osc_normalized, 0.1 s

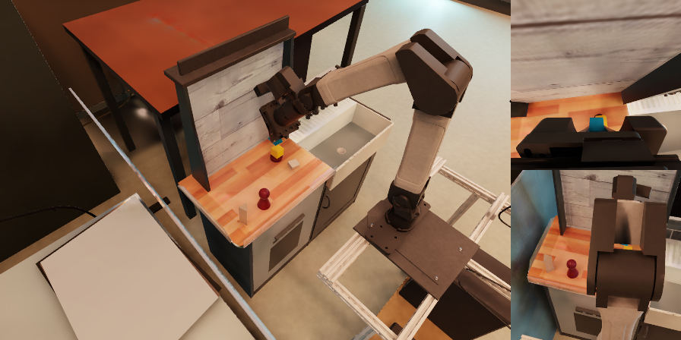R 394 43 103, 61 -6 -79, -10 -99 0, 25. Camera -52 532 735, 48 -43 -76, -67 -74 0

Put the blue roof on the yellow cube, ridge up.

[-0.020, -0.021, -0.084, -0.011, 0.035, 0.019, 1.00]
